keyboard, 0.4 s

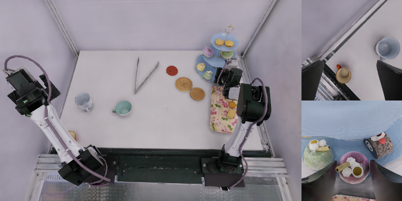R 403 885 680, 5 39 92, 100 1 -6, 51. L -474 639 388, -56 63 55, 70 1 71, 86. Camera 941, -2 86 50, 100 2 0

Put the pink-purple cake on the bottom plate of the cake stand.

R> r1 w1 x20
